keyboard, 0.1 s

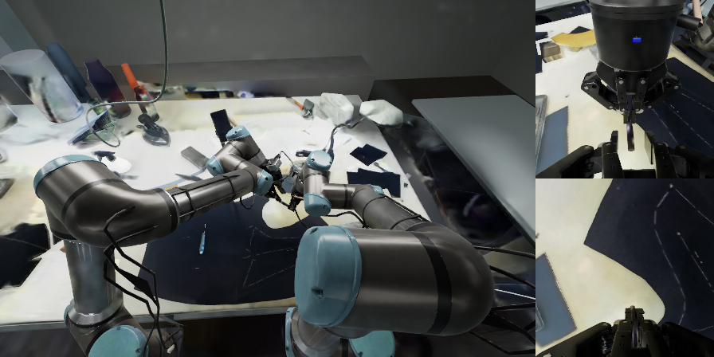R 87 800 525, -21 97 10, -45 -1 -89, 8. L 40 756 549, 50 83 -26, -45 -1 -89, 37. Camera 907, -1 76 65, 100 1 0

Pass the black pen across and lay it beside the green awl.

R> x8 L> f2 x1
